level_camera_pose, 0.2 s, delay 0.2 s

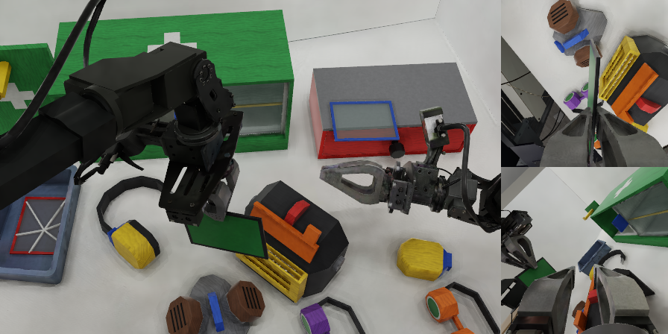R 107 624 403, -97 3 25, 19 74 64, 21. L -36 569 314, 13 98 -17, 32 12 94, 2. Camera 826, 0 83 55, 100 0 0
R527656351403503525519574564021 L491642329513598483532512594002

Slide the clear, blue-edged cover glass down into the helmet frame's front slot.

R543669367423508563518598510027 L504653332509599492563500577000
